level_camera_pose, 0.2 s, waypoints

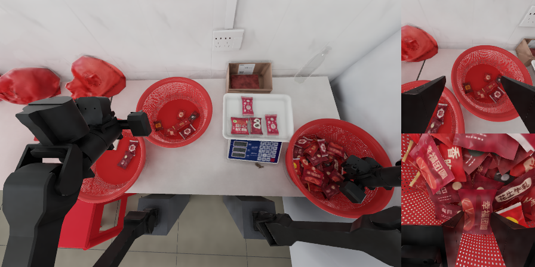R 534 603 -26, -12 99 -11, 78 16 60, 34. L -240 364 172, 0 64 77, 100 -1 1, 86. Camera 660, -5 96 28, 100 5 0
R634651244488599489578516560034 L440591293500564577600499501086

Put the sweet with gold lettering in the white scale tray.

R634647245489599493583514555027
